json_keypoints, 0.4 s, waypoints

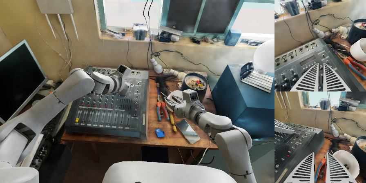R 568 -126 209, 78 36 -50, 42 -91 0, 35. L 652 85 209, 67 -32 -67, -51 -85 -11, 10. Camera 1 36 888, 66 1 -75, 5 -100 3
{"right": {"points": [473.8, -169.3, 269.2, 556.5, -100.9, 208.9, 579.3, -150.8, 208.6]}, "left": {"points": [571.5, 122.6, 288.8, 644.4, 71.6, 206.8, 660.0, 97.5, 210.3]}}

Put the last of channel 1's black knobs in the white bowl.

{"right": {"points": [517.1, -216.2, 286.7, 595.6, -143.8, 220.9, 623.7, -211.0, 220.8]}, "left": {"points": [567.7, 59.7, 287.1, 640.6, 9.4, 205.6, 652.5, 25.1, 208.9]}}
